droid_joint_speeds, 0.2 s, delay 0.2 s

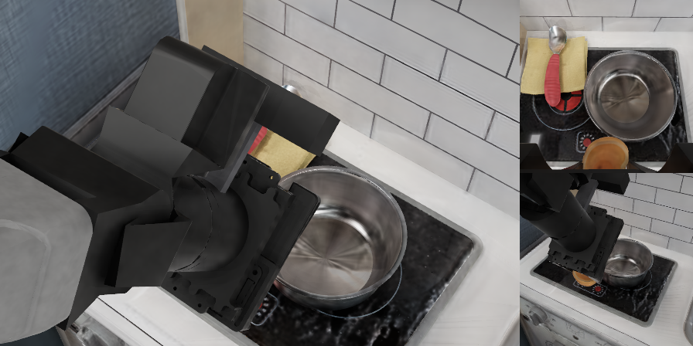R joints 4 81 45 -20 2 3, 314 18 58, 57 0 -82, 1 -100 1, 43. Camera 102 -170 596, 46 34 -82, 60 -80 0

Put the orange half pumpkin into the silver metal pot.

[0.00, 0.02, -0.02, 0.00, 0.01, 0.00, 0.49]
